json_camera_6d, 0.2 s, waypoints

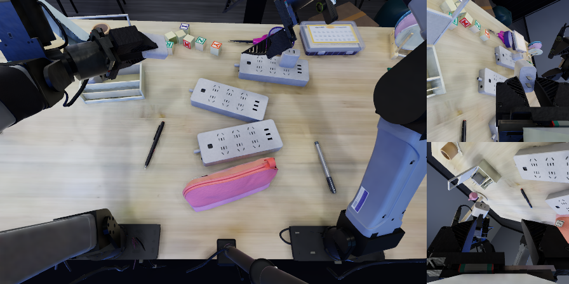R 55 -239 444, -78 27 57, 48 83 27, 88. L -140 -205 448, 69 -46 56, 55 -16 -82, 28. Camera 522, 3 -40 -91
{"right": {"position": [0.055, -0.239, 0.444], "rotation": [0.405, -0.483, 0.776, 0.483, 0.834, 0.267], "gripper": 0.088}, "left": {"position": [-0.140, -0.205, 0.448], "rotation": [-0.465, -0.874, -0.141, 0.550, -0.161, -0.819], "gripper": 0.028}}

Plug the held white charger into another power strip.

{"right": {"position": [0.030, -0.232, 0.410], "rotation": [0.321, -0.361, 0.876, 0.381, 0.896, 0.229], "gripper": 0.088}, "left": {"position": [-0.115, -0.213, 0.407], "rotation": [-0.483, -0.847, -0.222, 0.418, 0.000, -0.909], "gripper": 0.012}}
